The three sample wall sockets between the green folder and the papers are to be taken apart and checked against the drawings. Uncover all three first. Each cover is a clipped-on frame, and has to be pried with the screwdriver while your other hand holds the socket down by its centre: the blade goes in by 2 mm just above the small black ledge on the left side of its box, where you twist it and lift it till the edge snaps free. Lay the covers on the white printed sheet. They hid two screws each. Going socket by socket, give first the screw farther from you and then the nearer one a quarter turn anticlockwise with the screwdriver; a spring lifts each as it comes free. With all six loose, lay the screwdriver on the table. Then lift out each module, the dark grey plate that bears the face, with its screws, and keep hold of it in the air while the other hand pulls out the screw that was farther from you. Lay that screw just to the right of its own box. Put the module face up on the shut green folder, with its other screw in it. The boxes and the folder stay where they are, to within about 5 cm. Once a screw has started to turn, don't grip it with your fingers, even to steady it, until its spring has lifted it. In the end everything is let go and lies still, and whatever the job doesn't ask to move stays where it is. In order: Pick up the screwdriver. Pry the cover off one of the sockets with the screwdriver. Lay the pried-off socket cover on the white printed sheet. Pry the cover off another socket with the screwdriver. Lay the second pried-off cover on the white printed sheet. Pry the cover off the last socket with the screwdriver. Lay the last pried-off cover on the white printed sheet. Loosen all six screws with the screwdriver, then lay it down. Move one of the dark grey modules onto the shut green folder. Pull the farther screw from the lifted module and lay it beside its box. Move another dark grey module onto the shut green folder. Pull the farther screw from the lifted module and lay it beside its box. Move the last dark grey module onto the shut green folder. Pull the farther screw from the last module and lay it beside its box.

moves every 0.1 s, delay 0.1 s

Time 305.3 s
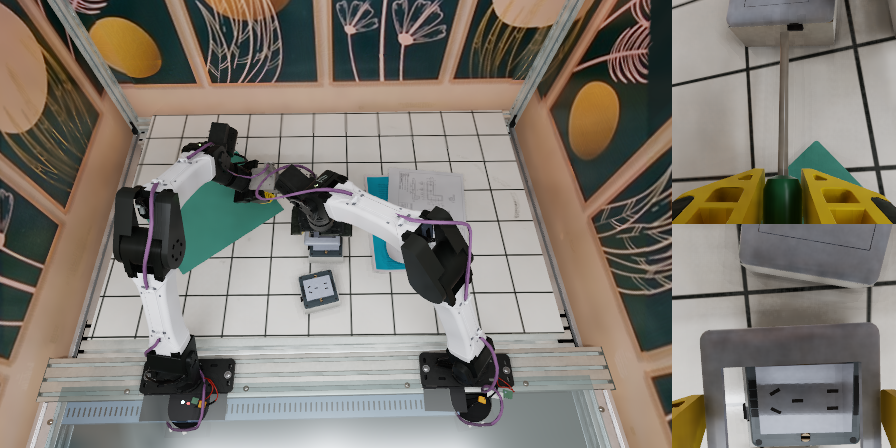C561 R494712367500596527600501497086 L461715394561578515490526404018

R550481508500502497500
R551483508
R548484510503500499500
R544486512504499500500
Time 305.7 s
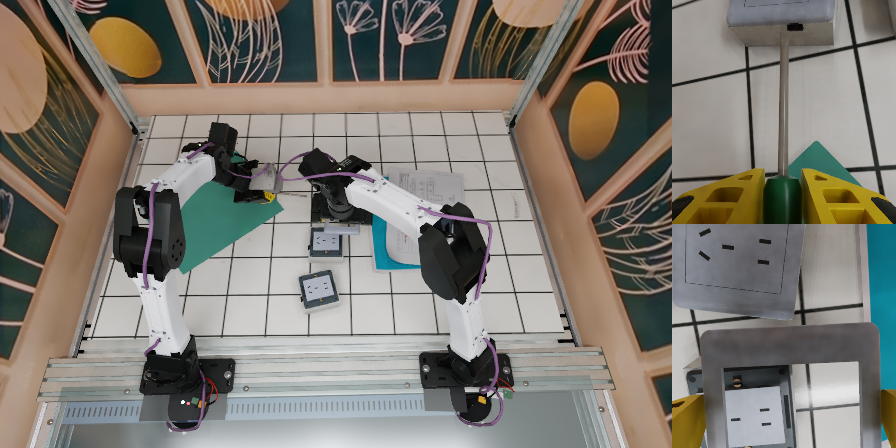C561 R508709372504597525600497493086 L461715394561578515490526404018

R528487508504498501500
R525486512505498502500
R527486514506498503500
R535487515506499503500
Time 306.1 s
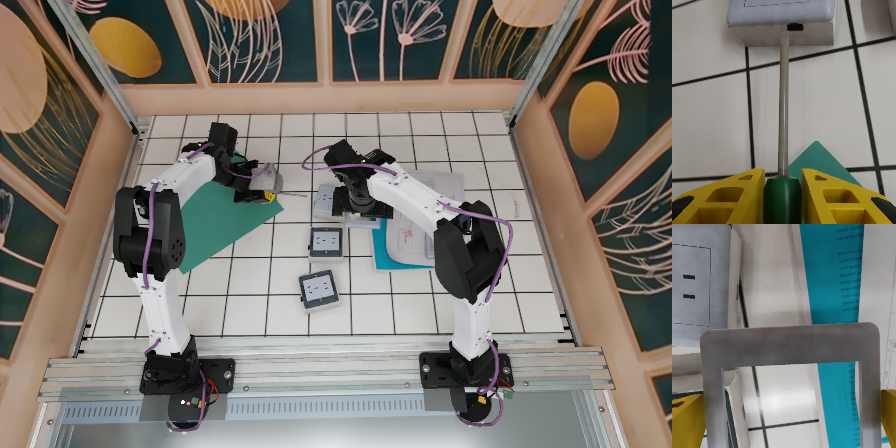C561 R519710376507597525600495492086 L461715394561578515490526404018

R528485512506499503500
R526485513507499503500
R525486514507498503500
R532487516507498502500
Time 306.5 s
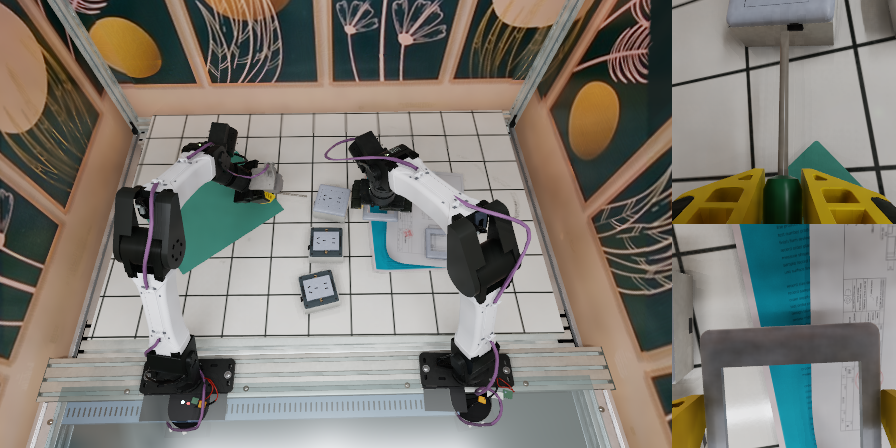C561 R530710381507596527599496490086 L461715394561578515490526404018

R525486513506499502500
R526488513507499502500
R525490514507498503500
R529491515507498503500
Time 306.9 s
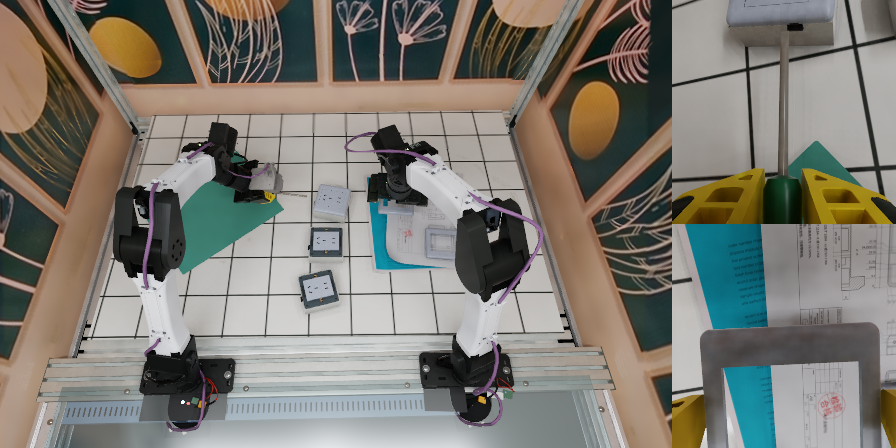C561 R540710386508595529599495488086 L461715394561578515490526404018

R528502516507499503500
R521513513507498502500
R508511508506497502500
R499514506506497503500
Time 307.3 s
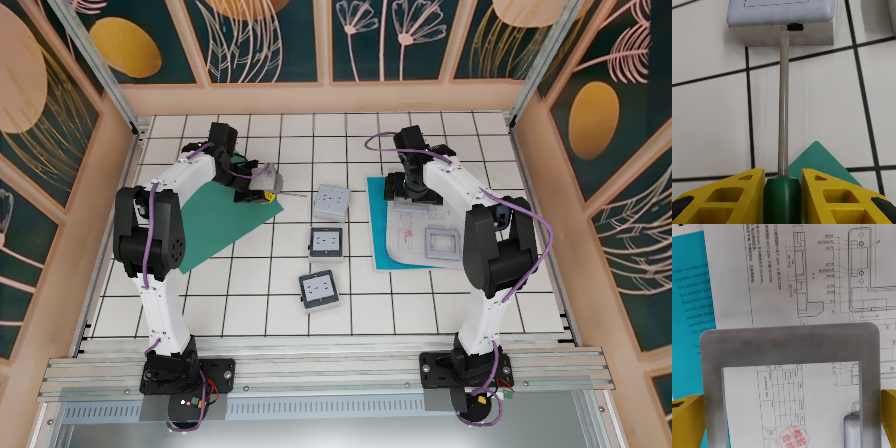C561 R551715390508595530599495487086 L461715394561578515490526404018

R496515507506498503500
R496520504505498503500
R497514504504499502500
R497514504503499502500
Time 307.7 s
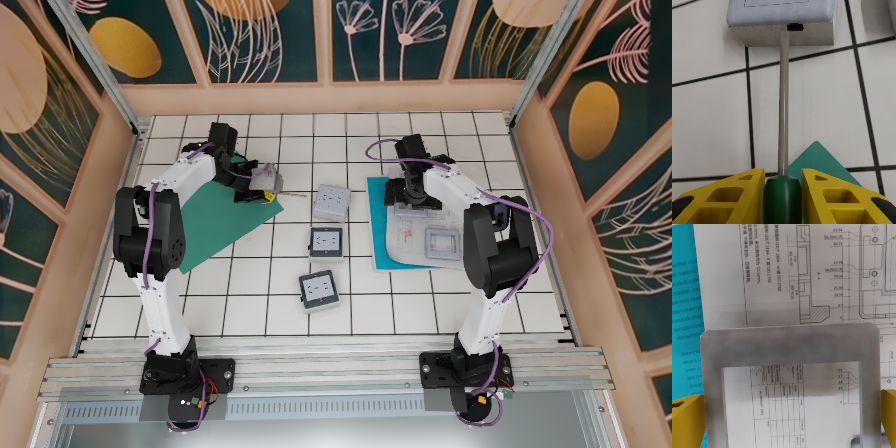C561 R551721390507594533599497489086 L461715394561578515490526404018

R497514504503499502500
R498515501
R498515500
R498512501
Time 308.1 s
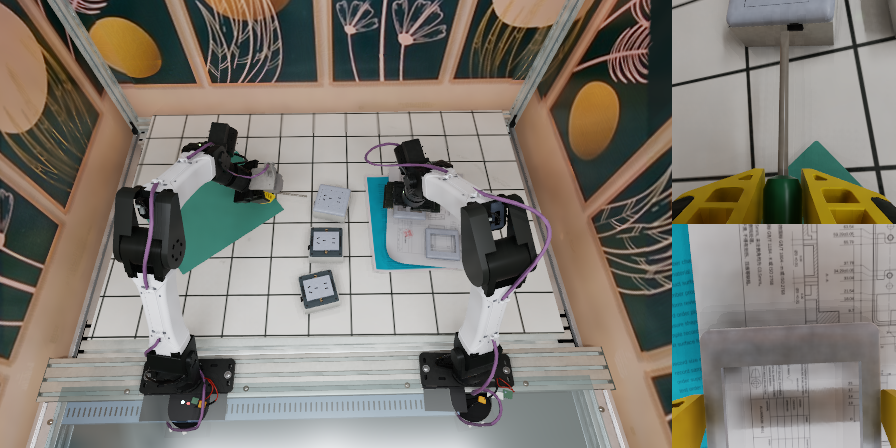C561 R550724391506594534599497489086 L461715394561578515490526404018

R498511501
R498511501
R499512500
R499510499
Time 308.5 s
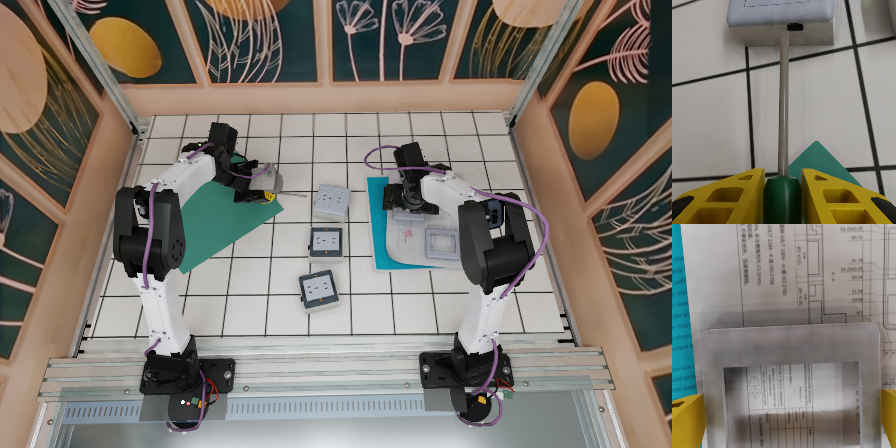C561 R550726391506593535599498489086 L461715394561578515490526404018

R499508499
R498505499
R498504499
R499504498
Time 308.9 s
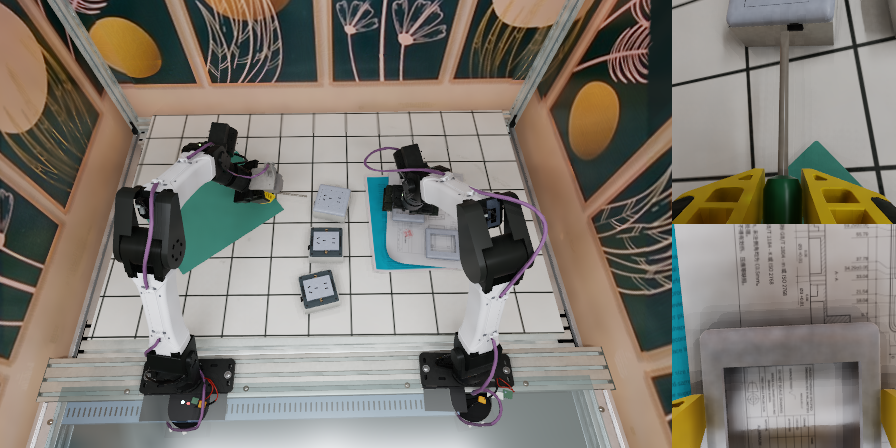C561 R550728392506593535599498489086 L461715394561578515490526404018

R499504498
R499503498
hold
hold
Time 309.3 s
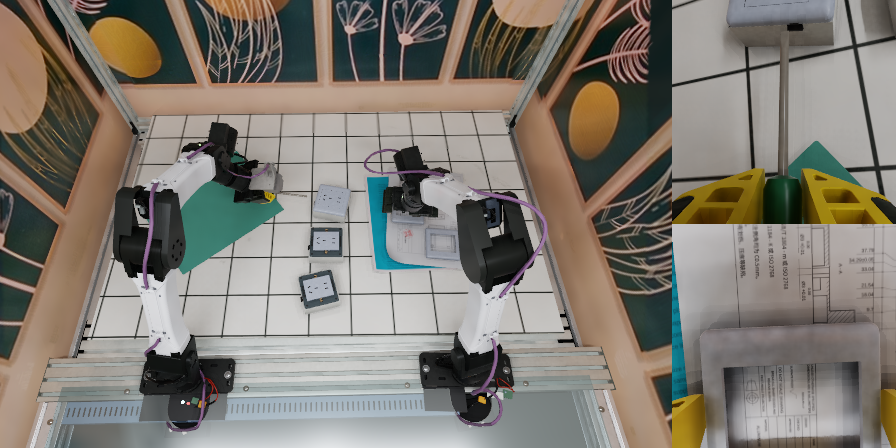C561 R550729391505594535599498489086 L461715394561578515490526404018

hold
hold
hold
R500499500500500500514
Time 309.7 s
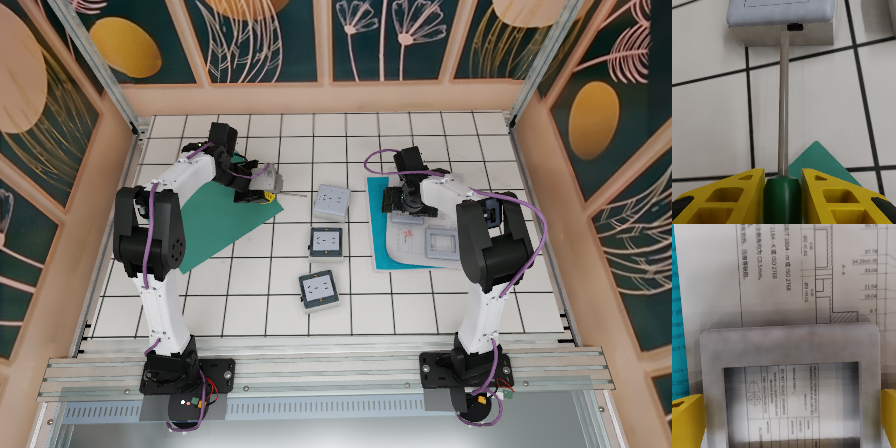C561 R550729391505593535599499489086 L461715394561578515490526404018

R500499500500500500508
R500499500500500500506
hold
hold
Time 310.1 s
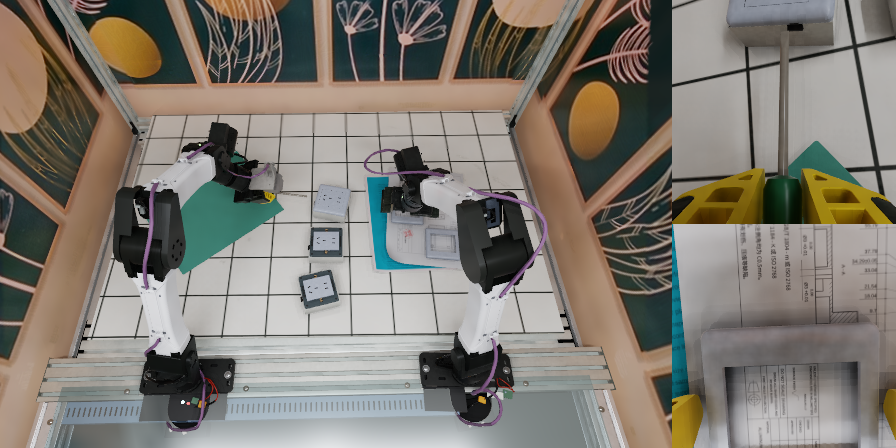C561 R550729391505593535599499489092 L461715394561578515490526404018

hold
R498479501
R495460501
R476449506499501504495
R458443511499502507495
R448451507497503509492
R446469497493503509492
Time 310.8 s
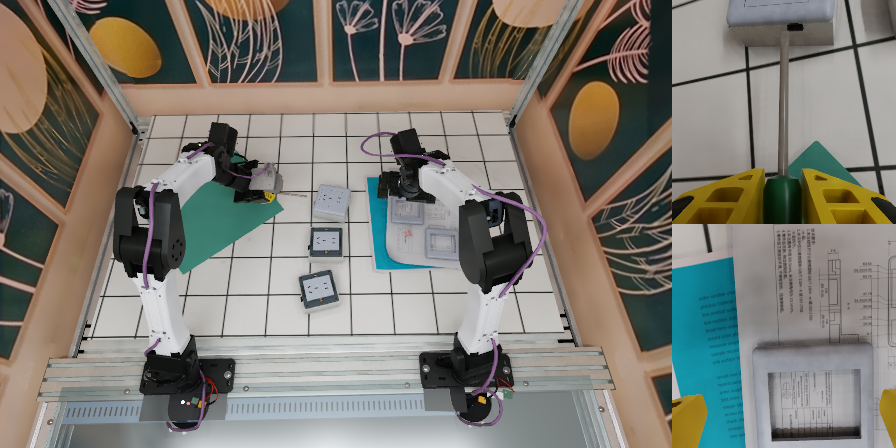C561 R544715397501592538599503489087 L461715394561578515490526404018

R452490488488504507492
R470504485487504504492
R470500485488504504492
R466492486490504504492
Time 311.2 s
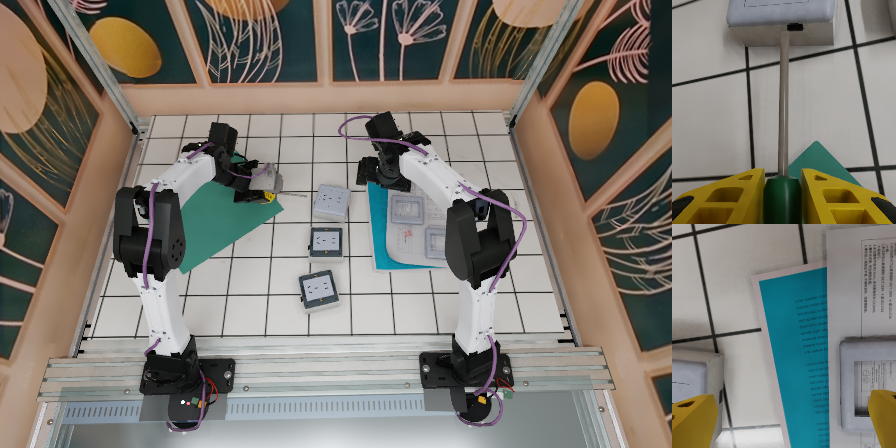C561 R529709397494594534599511488074 L461715394561578515490526404018

R456486488492504506492
R463490488493503504492
R465493483491504504492
R470496481490505503492
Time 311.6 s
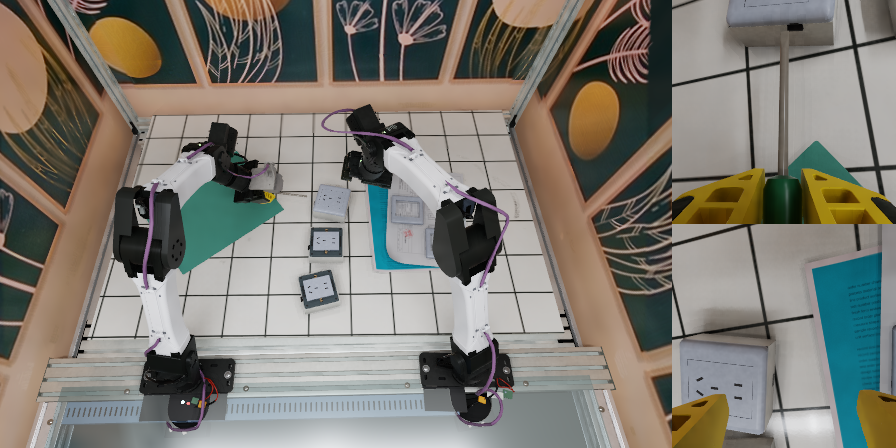C561 R518705397489594532598516487064 L461715394561578515490526404018

R469495482490505503492
R469495481491504503492
R477497483492503502492
R484504485492503501492
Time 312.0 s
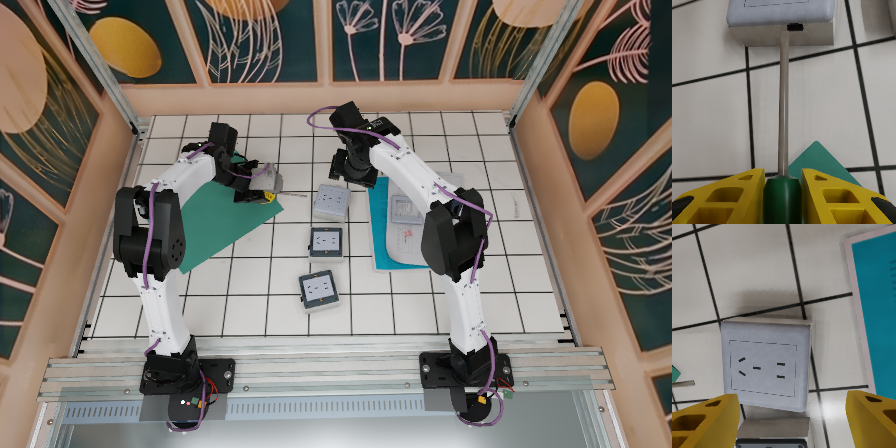C561 R508702394485595528597520484051 L461715394561578515490526404018

R488509488493503500492
R488512490494502500492
R487511491495502500492
R486509492496501500492
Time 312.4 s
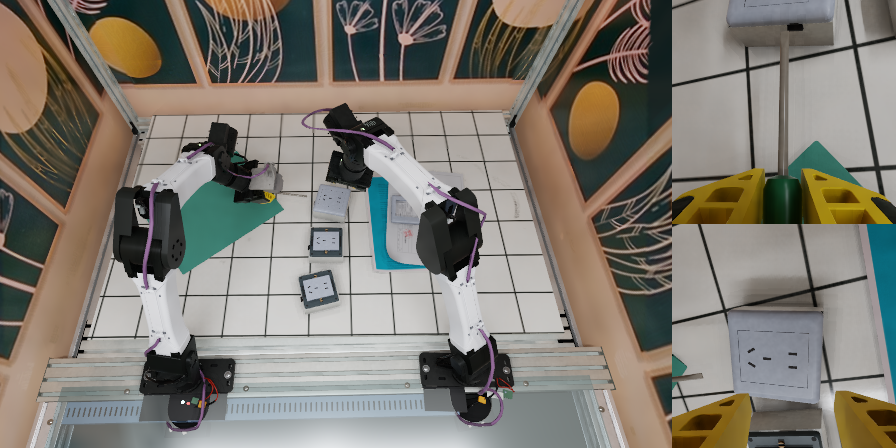C561 R506704393485596525596520481039 L461715394561578515490526404018

R486508492496501500492
R486508493496501500492
R487507494497501500492
R489504495497501500492
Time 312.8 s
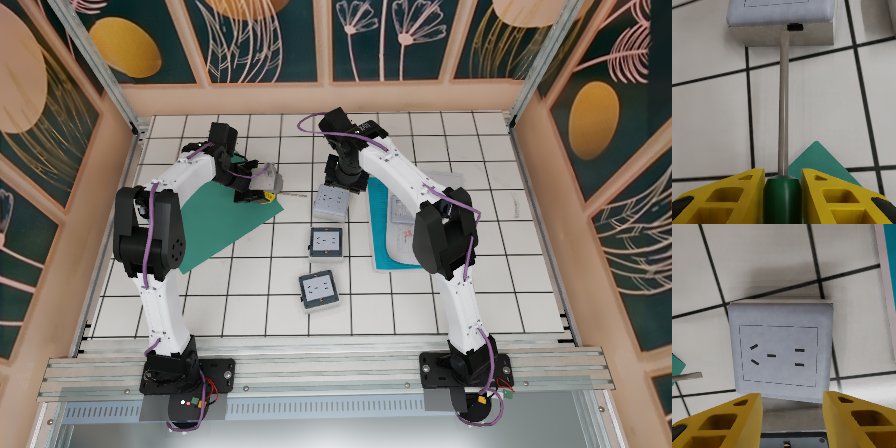C561 R504706392485596523596520480028 L461715394561578515490526404018

R491502495498501500492
R493501495498501500492
R493501495498501500492
R494501494498500500492
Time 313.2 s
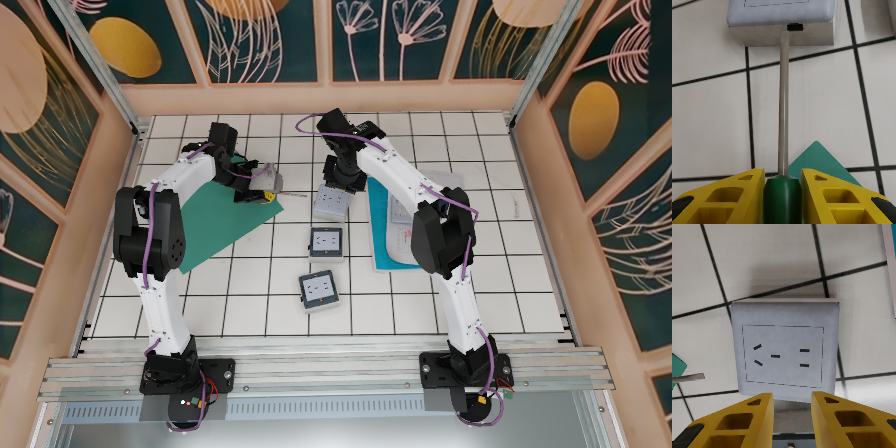C561 R503707392485596523596520480018 L461715394561578515490526404018

R494501494498500500493
R494501495498500500494
R496501497498500500495
R499502498498501499495
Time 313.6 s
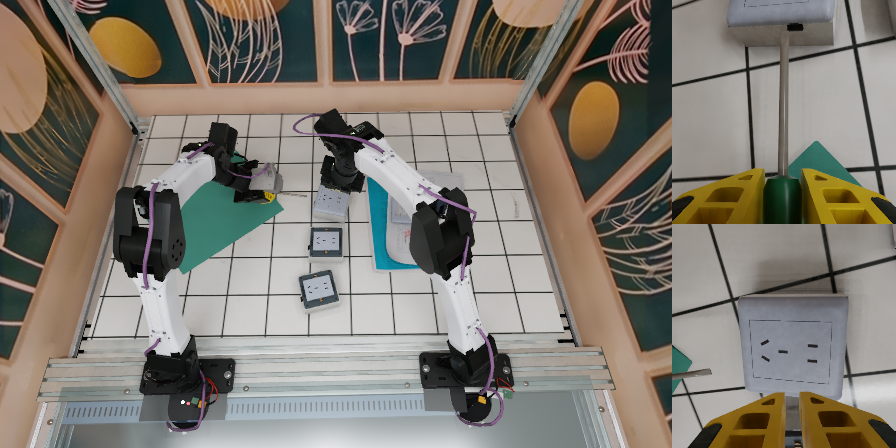C561 R501706392484596522596521480003 L461715394561578515490526404018

R502502498
R503501498
R502500499
hold
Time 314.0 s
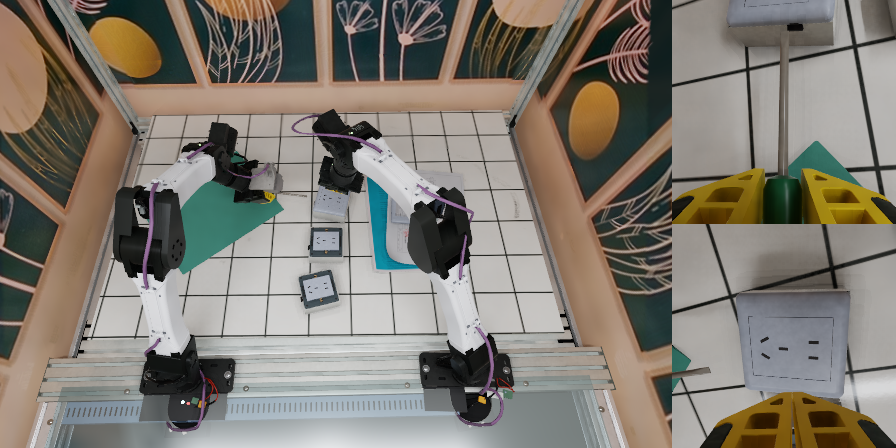C561 R501707391485597521596520479000 L461715394561578515490526404018

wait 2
R498510504
R496522507
R494531510
R493538511
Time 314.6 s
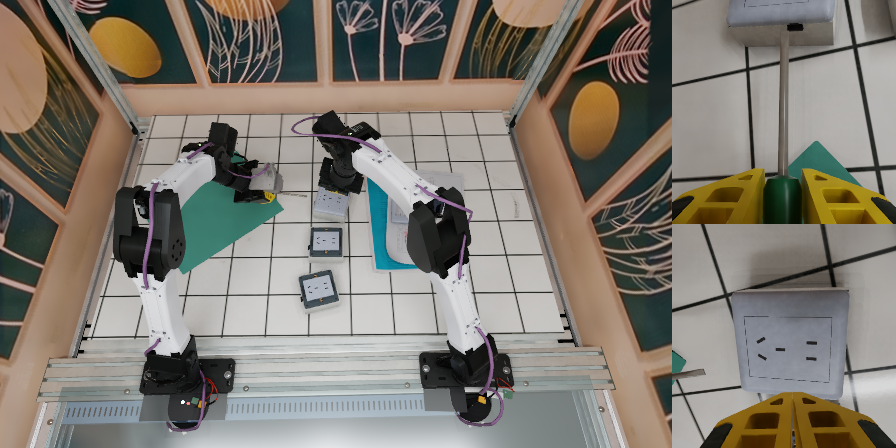C561 R501710391486597519596518479000 L461715394561578515490526404018

R495535510
R496529508
R499529503500500500500 L503504500
R501530500499500499500 L506507500499501501490
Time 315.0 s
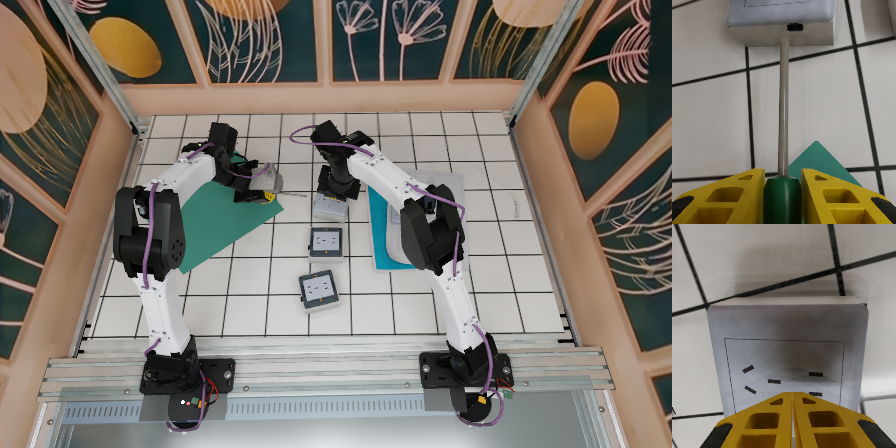C561 R501718392487597518596517478000 L461715394561578515490526404018

R503533497497500497500 L507509500
R502528498497500498500 L507507501
R503532496496500497500 L506508502499501501490
R504536495495500496500 L504510503
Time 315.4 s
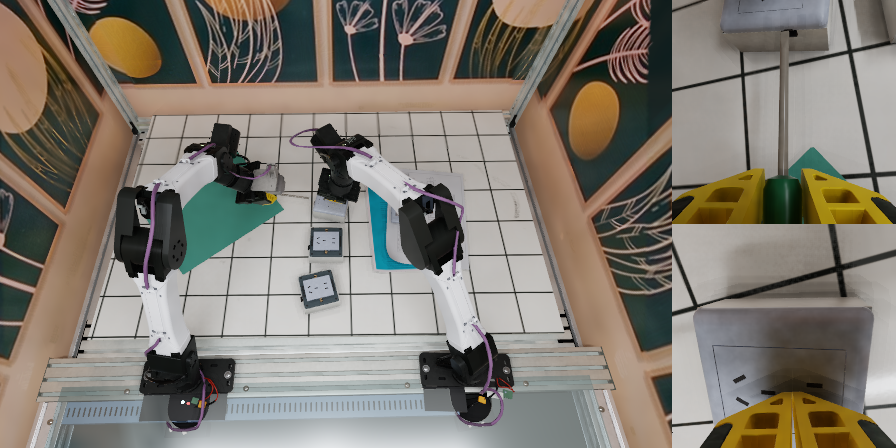C561 R501720392487598517596517478000 L462715394561578514489526404018

R505539493494500496500 L504510504
R506542492494500495500 L505511503498501501490
R507544491493500495500 L505512504
R507547490492500495500 L505512504
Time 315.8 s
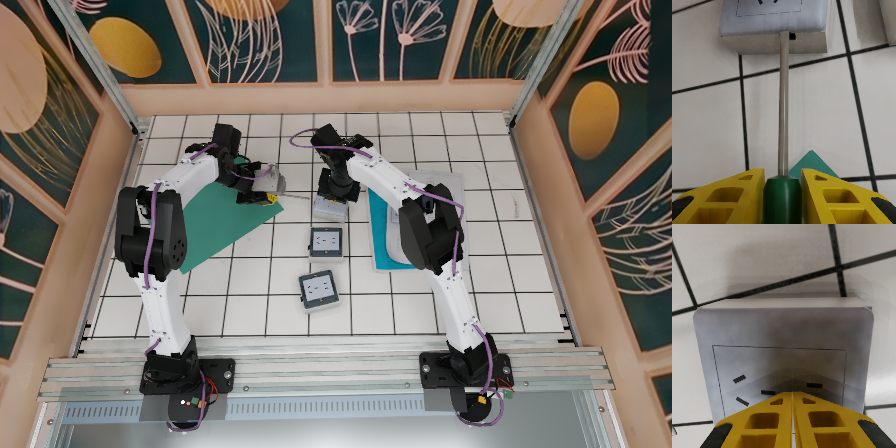C561 R501720392487598517596517478000 L463715393561578513489525404018

R508550489492500494500 L504511505
R509552488491500494500 L505509505
R509552488491500494500 L504508505
R509552488491500494500 L504508505
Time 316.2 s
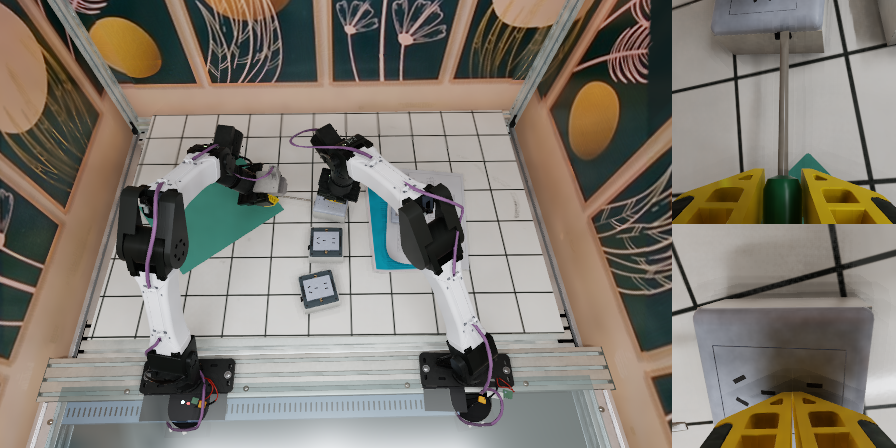C561 R501720392487598517596517478000 L464717393561578512488524404018

R509552488491500494500 L503508506
R508552488491500494500 L503508506
R508552488491500494500 L502506506
R509552488491500494500 L501502506
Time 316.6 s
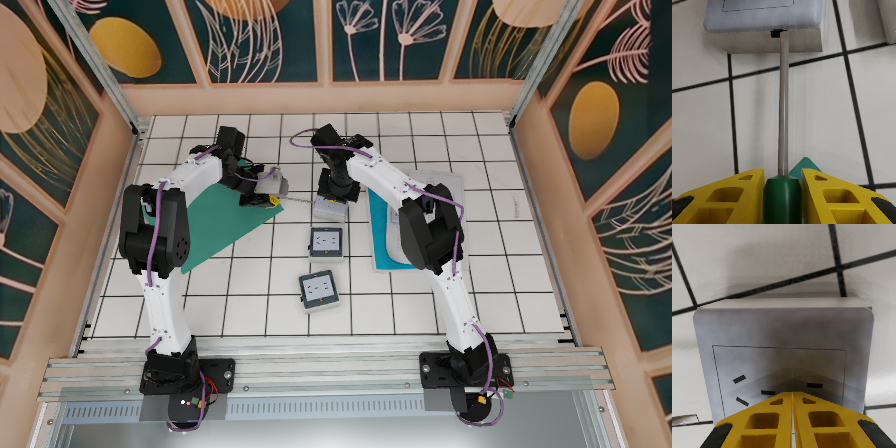C561 R501720392487598517596517478000 L464719393561579510487522403018

R509552488491500494500 L500498505
R509552488491500494500 L500498504
R509552488491500494500 L499500502
R509552488491500494500
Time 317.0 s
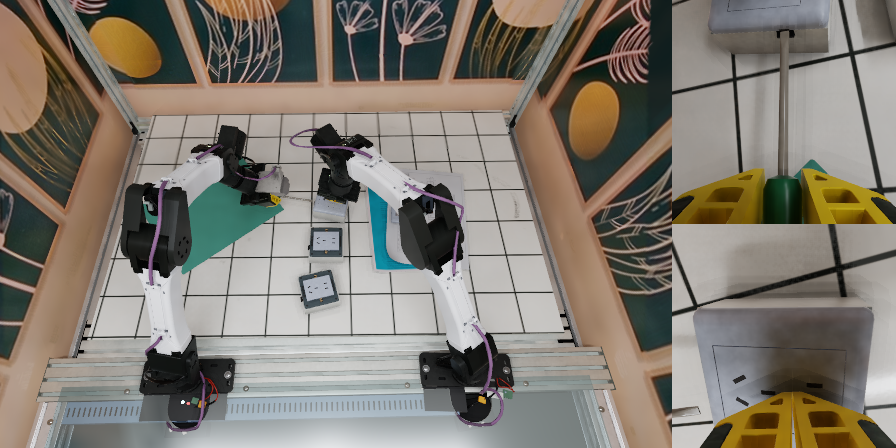C561 R501720392487598517596517478000 L465719394561579512488524404018

R509552488491500494500
R508552488491500494500
R509552488491500494500 L502502500
R508552488491500494500 L503504500499501500490
R509552488491500494500 L505505500
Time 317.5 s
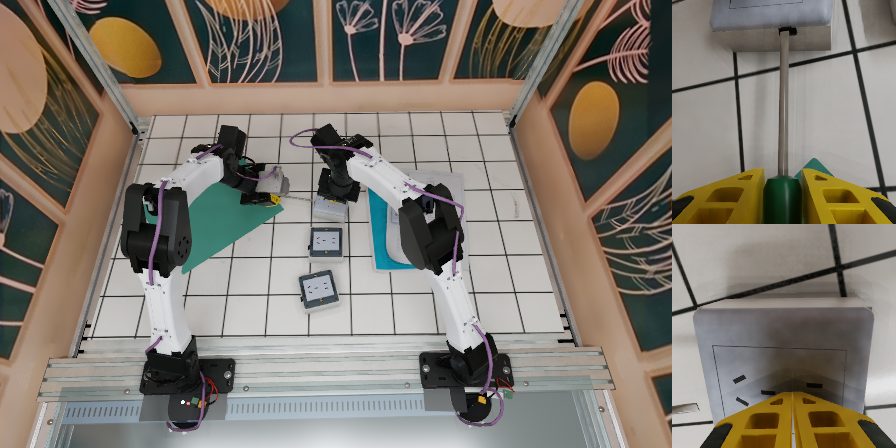C561 R501720392487598517596517478000 L465719394560579512488524404018

R509552488491500494500 L506506500
R509552488491500494500 L506505499498502500490
R509552488491500494500 L507503499
R508552488491500494500 L505502499
